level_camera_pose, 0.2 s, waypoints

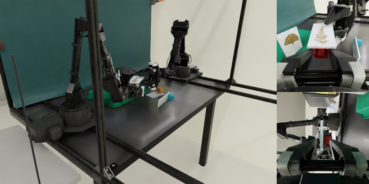R 14 340 1078, -88 0 -48, -3 100 4, 29. L -29 357 998, 26 9 96, 96 4 -26, 30. Camera 493, 0 36 93, 100 0 0
R504585520412500452497600504029 L493589499526509596596504474030

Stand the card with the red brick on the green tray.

R503584519412499452497600504022 L493589499526509596596504474000
